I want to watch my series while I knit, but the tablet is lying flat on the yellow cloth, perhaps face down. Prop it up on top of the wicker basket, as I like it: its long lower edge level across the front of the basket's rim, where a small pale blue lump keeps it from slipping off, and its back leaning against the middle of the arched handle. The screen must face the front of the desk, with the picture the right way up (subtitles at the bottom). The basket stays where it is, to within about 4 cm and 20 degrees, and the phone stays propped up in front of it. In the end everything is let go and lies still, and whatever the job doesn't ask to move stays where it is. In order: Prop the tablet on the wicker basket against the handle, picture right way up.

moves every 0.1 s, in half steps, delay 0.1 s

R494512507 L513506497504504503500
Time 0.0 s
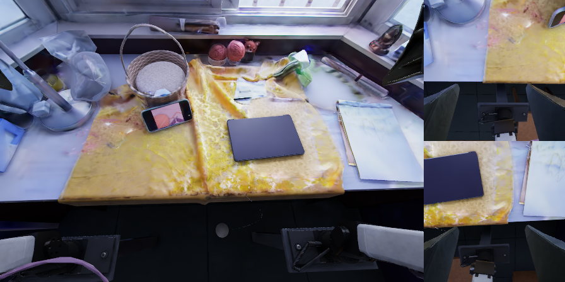C563 R589557311500586552600500500087 L402560307498588547600500503087

R487522514 L526512491507508506500
R477538524502498500500 L550516484514516511500
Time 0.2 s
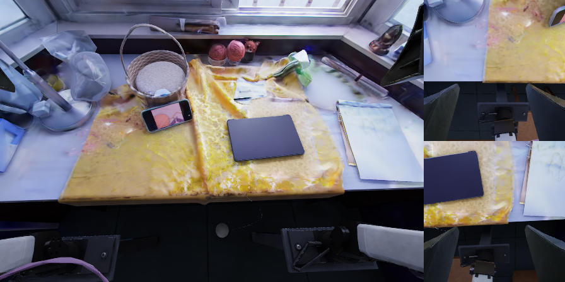C563 R589559312499586551600500501087 L403562307499589546600500501087

R465548529502496500500 L565510473521520515500
R466544524 L561506470521518515500
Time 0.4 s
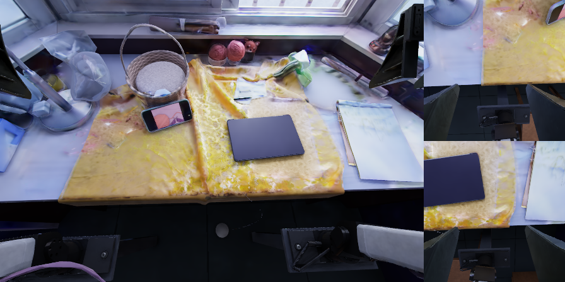C563 R587564315499586550600500502087 L408565307500587549600503495087

R466544526 L553508472521516515500
R465546529506500501500 L547514479519514514500
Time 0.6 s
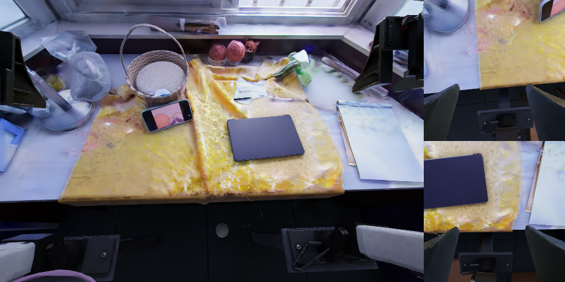C563 R585569318498587550600500504087 L414567304501584554599507487087

R461552531 L550518478519514514500
R472534519 L530508484516506512500
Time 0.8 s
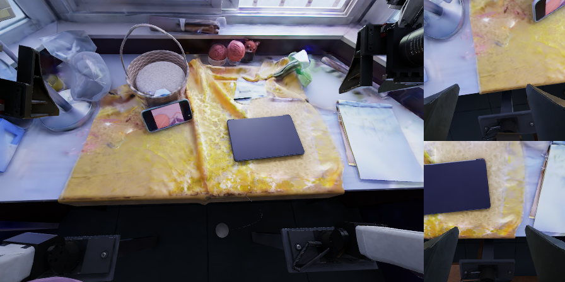C563 R582574321497586550600501505087 L419569302502582557598511481087

R471534521502500502500 L534508483518508512500
R469542530 L546512483522510513500
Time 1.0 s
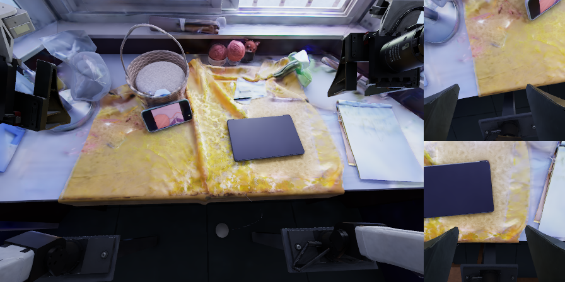C563 R579578323496586550600501506087 L423571301502580560596514477087

R462554535 L556516477521514515500
R460566536498498502500 L554516477523514515500
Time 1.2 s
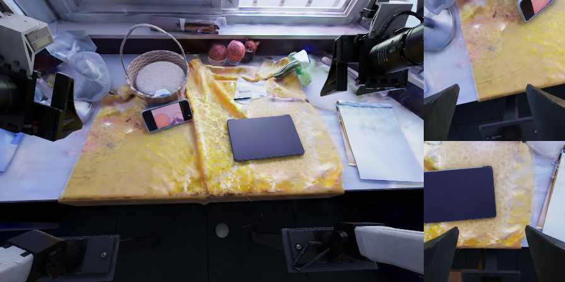C563 R577581326496585552600501507087 L429574299504578563594518471087

R462570537 L553516481525512516500
R464566533498500502500 L551518482526512514500
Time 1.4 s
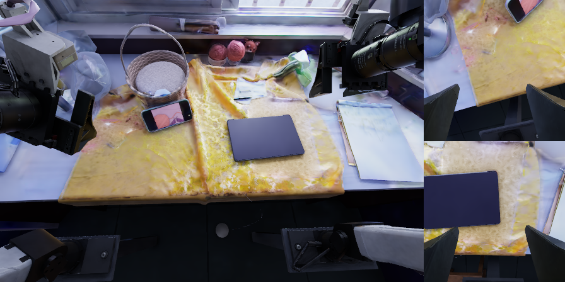C563 R573587329495585552600501508087 L435576297506575566591524465087

R462566535498500502495 L550516484526510514500
R462566537498498502495 L551516482526510514500
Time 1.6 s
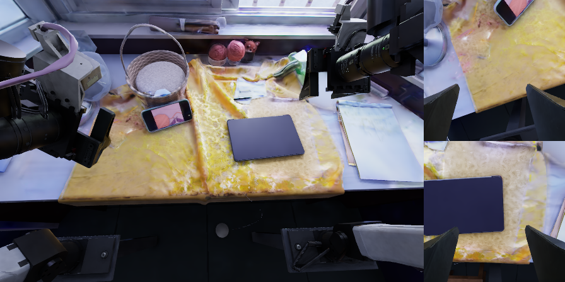C563 R571592332494585552600502509086 L441579295508572569587529460087

R462566535 L550514484526510514500
R460568533498498502500 L548512486526510514500
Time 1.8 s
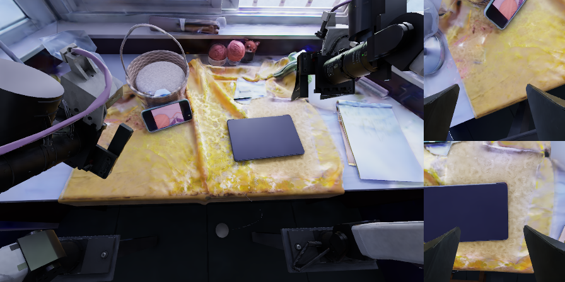C563 R568598335493585551599502510083 L447582293511568572582535455087

R460568536 L548512488526510512500
R458570536498498502500 L550518488526512514500
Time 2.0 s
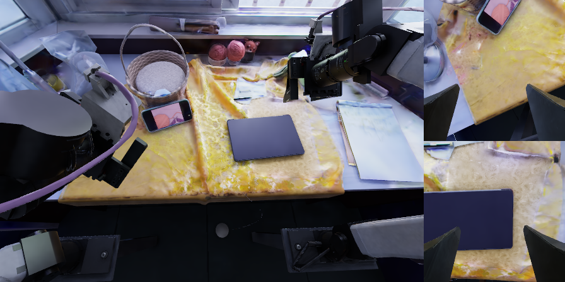C563 R564603339492585551599502511083 L453584291513564575578540452087

R470552524 L532512494520506510500
R470552524 L536512493520508512500
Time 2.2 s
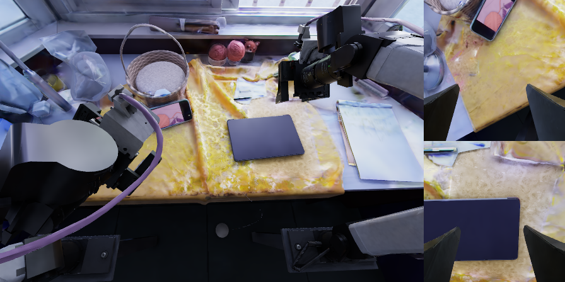C563 R561609342491586551599503512083 L458586289515561578574545450087

R467554532500498502500 L549514490524512513500
R465556531 L550516488522514513500
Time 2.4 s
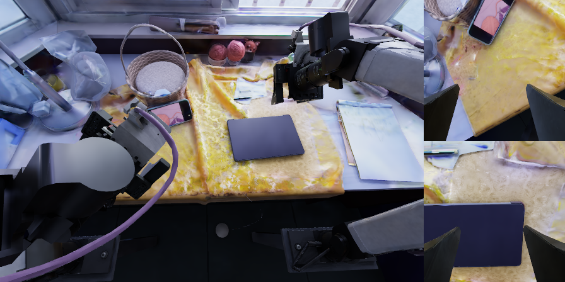C563 R560612344491586551599503513083 L462588288517558580572548450087

R471546521 L548520486523514517500
R476530517 L554518487525516518500
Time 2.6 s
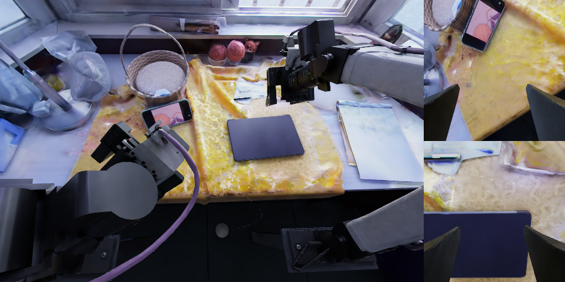C563 R557618346490586550599503514083 L467590286520555581567552448087

R480520518 L558520486525518518500
R485512515 L557522483524518521495
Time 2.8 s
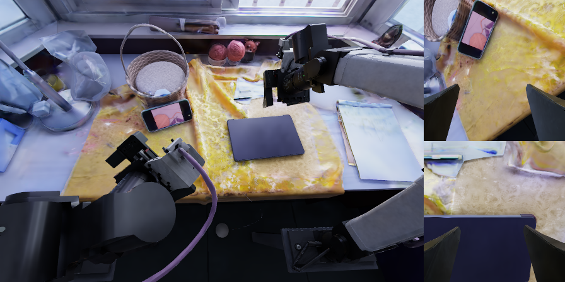C563 R556620347490586549599504514083 L473593285524551583563557447087

R489504512 L559522482526520522495
R492498511 L557520483526520520500
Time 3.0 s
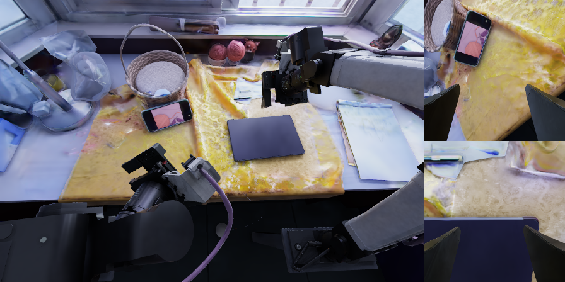C563 R555622347490587549599504514083 L479595283528548583557562446084

R492496511 L555522483526520522500
R492496511 L557522483526522524500
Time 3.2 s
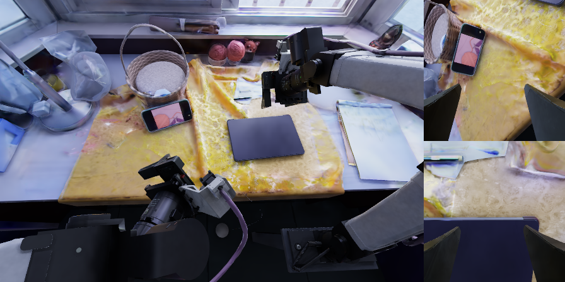C563 R555622347490587549599504514083 L486598281532544584552566446082

R492496511 L555522481526520524500
R492498511 L555526481525522526500
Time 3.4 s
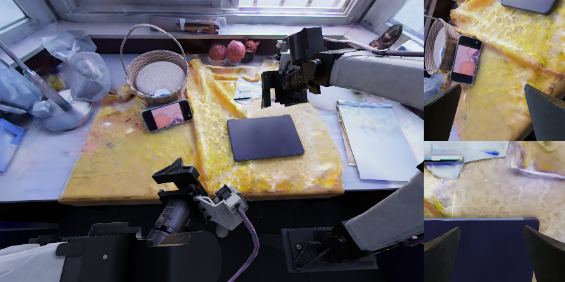C563 R555622347490587549599504514083 L492600279536540584546571446082

R494496509 L559526480527522526500
R496494509 L557526479525522526500
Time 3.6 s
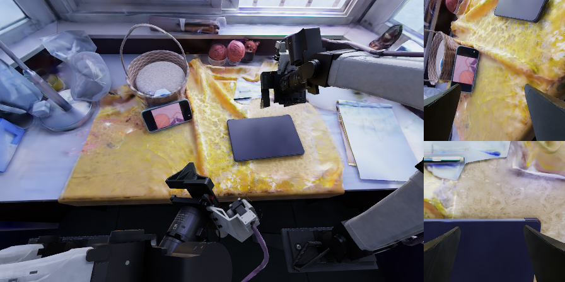C563 R555622347490587549599504514083 L498603278540537584540575448082

R498490508 L558528477527522528500
R499492506 L564524479525524526500
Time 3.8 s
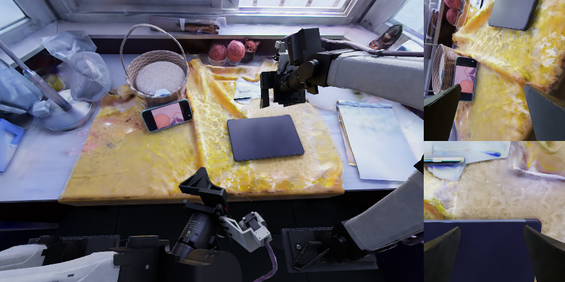C563 R554622348490587549599504513083 L503606276544535583532580449082

R499496504 L564522479526522524500
L572518478526524522500
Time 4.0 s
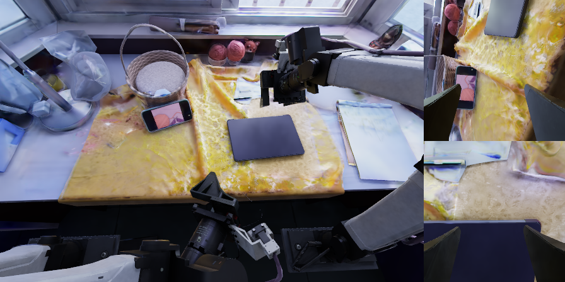C563 R554622348490586550599504513083 L508610274547532582525584452082

L581512474525526519500
L577504475521524517500
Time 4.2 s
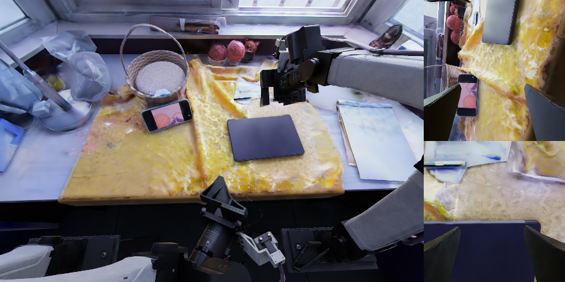C563 R554621349490586550599504513083 L513614273551530581517588456082

L575502475519524514500
L570500476516522512500
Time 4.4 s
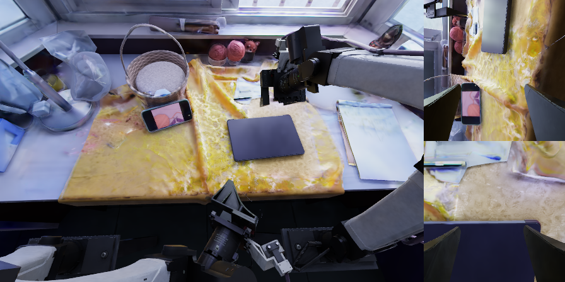C563 R554621349490586550599504513083 L517616271554529579510591460082

L566500477514520509500
L559498480513518507500
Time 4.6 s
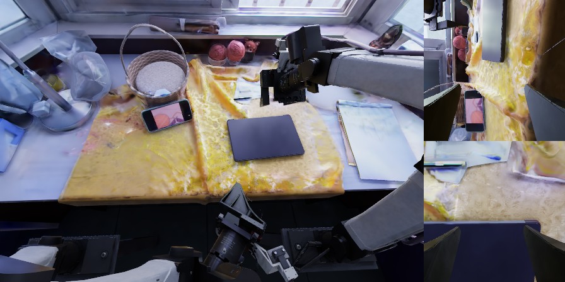C563 R554621349490586550599504513083 L521617270557528578505593463082

L553494482509516504500
L544492483508512502500
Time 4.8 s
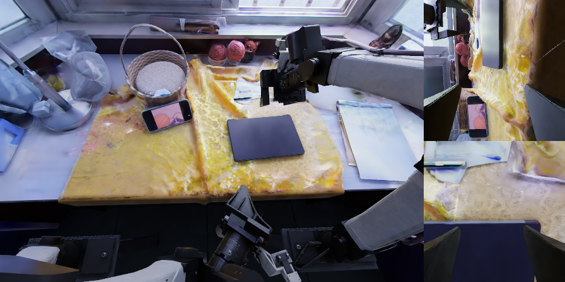C563 R554621349490586550599504513083 L524619269559527576501594466082

L540490484506510499500
L540490484504510499500
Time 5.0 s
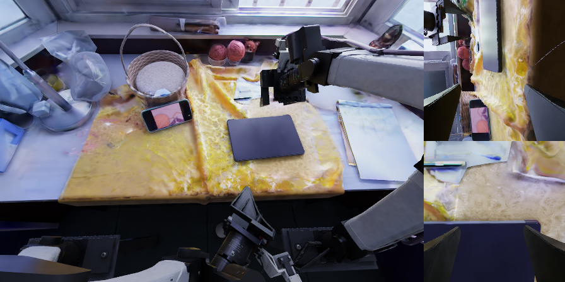C563 R554621349490586550599504513083 L526619268560527575498595467082

L540490486504510499500
L540490484505510497500
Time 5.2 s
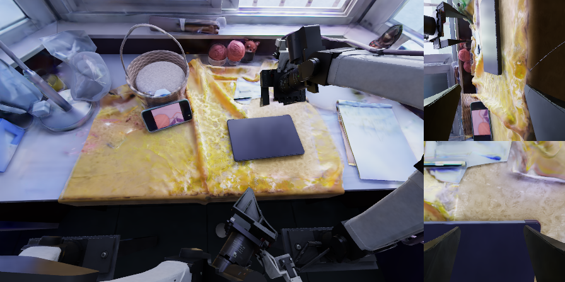C563 R554621349490586550599504513083 L528620268561527575496595469082

L538492484505510497500
L534490485503508496500
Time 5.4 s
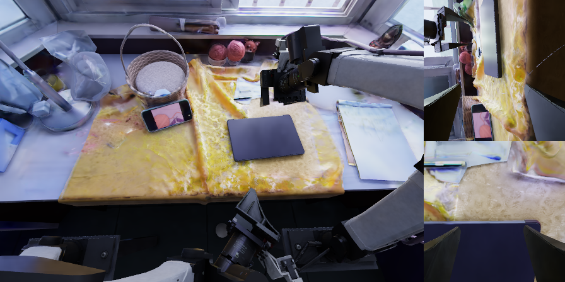C563 R554621349490586550599504513083 L529620268562527574495595470082

L529488488501506496500
L527484489501504494500
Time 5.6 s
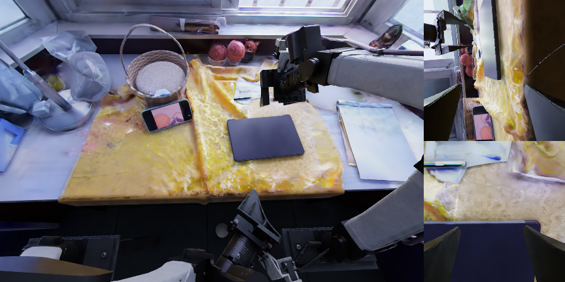C563 R554621349490586550599504513083 L530621267562527573493595471082

L524484491501504494500
L522486490501504494500
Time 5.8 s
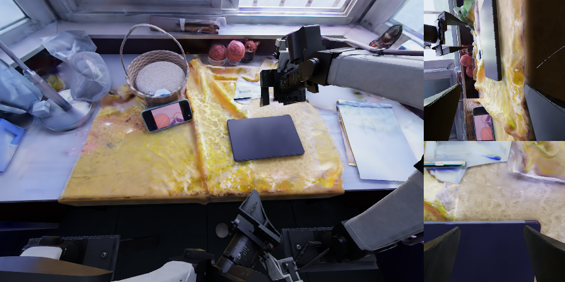C563 R554621349490586550599504513083 L530621267563527573493595471082

L522486490499504494500
L518488492499502494500
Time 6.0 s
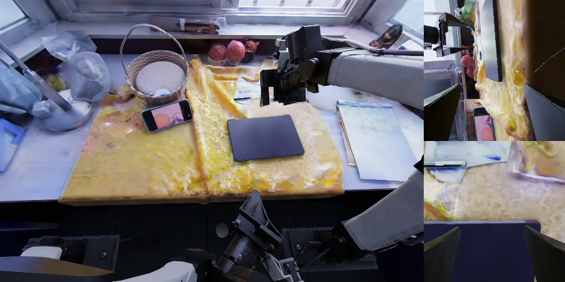C563 R554621349490586550599504513083 L531620267563526573494596471082

L511492494
L505498497
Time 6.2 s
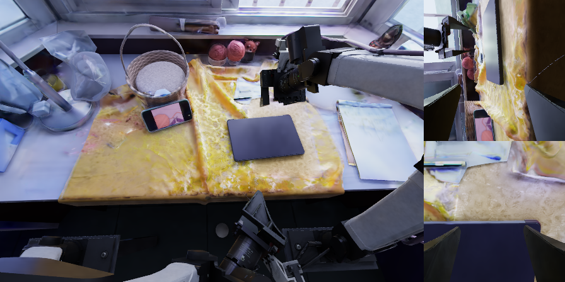C563 R554621349490586550599504513083 L533619266564525572495596471082

hold
hold
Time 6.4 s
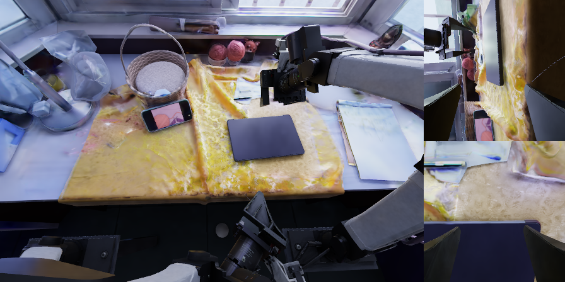C563 R554621349490586550599504513083 L533619266564525572495596471082

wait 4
R500516500496498499500 L495512503502500500500
R500532502495498497500 L495526503504500499500
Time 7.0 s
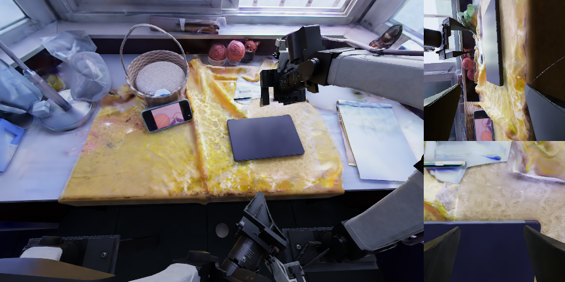C563 R554621349490586550599504513083 L533619266565525572496596471082

R500554502489498496500 L488556508509500504500
R500568502485498495500 L477584512514500509500
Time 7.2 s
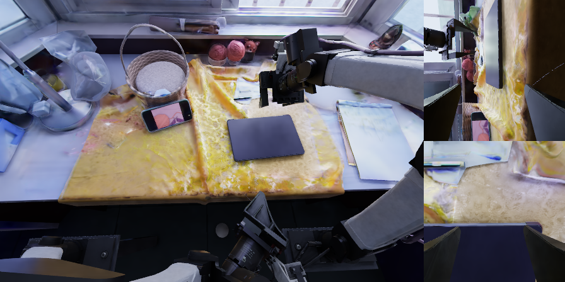C563 R554624349491587548599503513083 L534620266566521572501596471082

R500548500491498496500 L473572513513498515500
R500536500493498496500 L467562520512498521500
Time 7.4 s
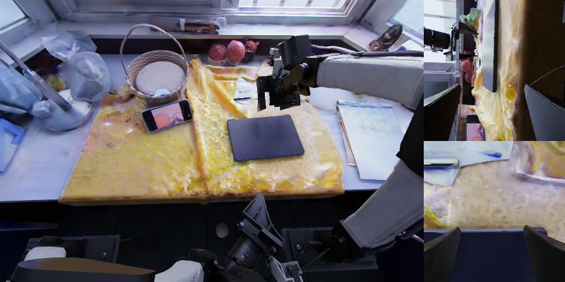C563 R554630349491589544599503513083 L535626266567518572502596474082

R500528500495498497500 L472544527509496514500
R500526500 L474532527508496510500
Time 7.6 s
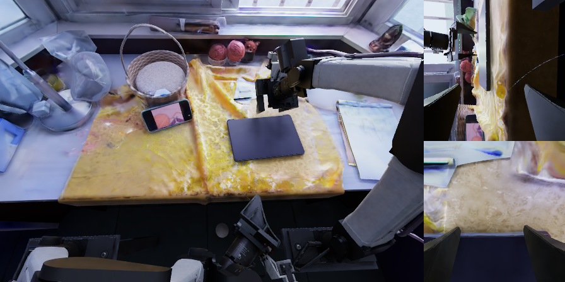C563 R554633349492590542599503513083 L534629266567518572500597476082

R501522496 L474532525505496513500
R501508488 L476520526504496511500
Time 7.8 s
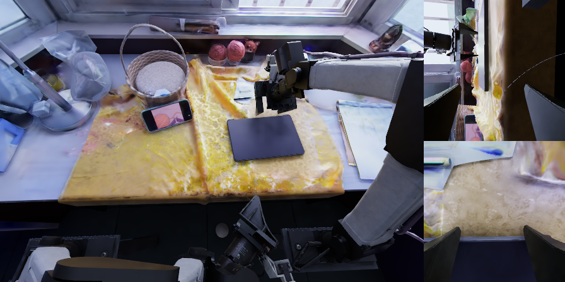C563 R554635349492591541599503513083 L534631266567517572499597477082

R501504478 L477514524502496509500
R498504451 L477516520502498509500
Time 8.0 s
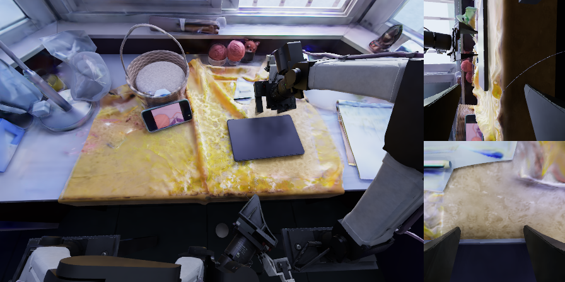C563 R554636350492591542599503513083 L534631267567517573499598478082

R497504426496502497500 L478516518502498511500
R492500410495504497500 L478518518502498511500
